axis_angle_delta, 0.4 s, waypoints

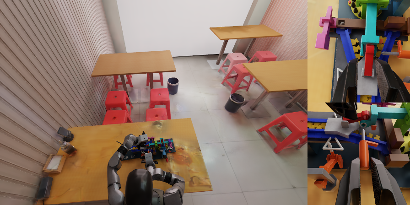R 296 -21 87, 87 5 -48, 8 -100 4, 11. L 372 -1 106, 7 -57 -82, -99 -13 0, 20. Camera -74 -67 1085, 67 -2 -74, -6 -100 -3

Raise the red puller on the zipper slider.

right position: 0.1 0.0 0.1; rotation: 0.82 -0.50 -0.26 0.2; gripper: 0.0
left position: -0.1 0.4 0.1; rotation: -0.53 -0.76 -0.37 0.7; gripper: 1.9
